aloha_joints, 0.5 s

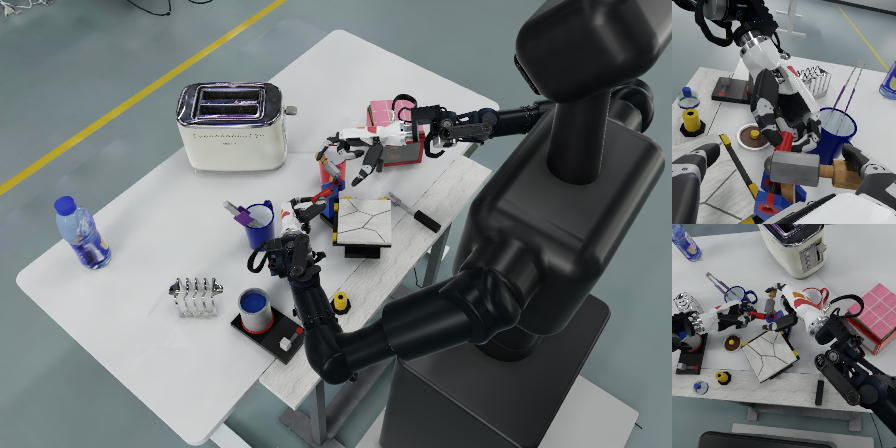R joints 31 -18 42 87 -75 -5 -11, 444 -11 193, 3 94 -34, 98 3 17, 89, tips -15 78 203, -18 188 212, -23 117 143, -43 121 142, -62 127 142. L joints -38 20 -36 -68 34 -9 16, 451 45 134, -12 -99 -4, 86 -9 -49, 16, tips 1 128 182, 6 170 182, 14 135 130, 34 139 128, 53 146 128. Camera -84 644 1135, 37 -46 -81, -78 -63 0
[-0.669, 0.348, -0.620, -1.184, 0.593, -0.153, 0.277, 0.17, 0.001, 0.128, 0.182, 0.006, 0.170, 0.182, 0.014, 0.135, 0.130, 0.034, 0.139, 0.128, 0.053, 0.146, 0.128, 0.537, -0.313, 0.731, 1.510, -1.306, -0.083, -0.199, 0.84, -0.015, 0.078, 0.203, -0.018, 0.188, 0.212, -0.023, 0.117, 0.143, -0.043, 0.121, 0.142, -0.062, 0.127, 0.142]

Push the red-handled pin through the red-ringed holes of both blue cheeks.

[-0.671, 0.334, -0.616, -1.189, 0.601, -0.140, 0.280, 0.00, 0.001, 0.128, 0.182, 0.006, 0.170, 0.182, 0.014, 0.135, 0.130, 0.034, 0.139, 0.128, 0.053, 0.146, 0.127, 0.537, -0.313, 0.731, 1.510, -1.306, -0.083, -0.199, 0.86, -0.015, 0.078, 0.203, -0.018, 0.188, 0.212, -0.023, 0.117, 0.143, -0.043, 0.121, 0.142, -0.062, 0.127, 0.142]
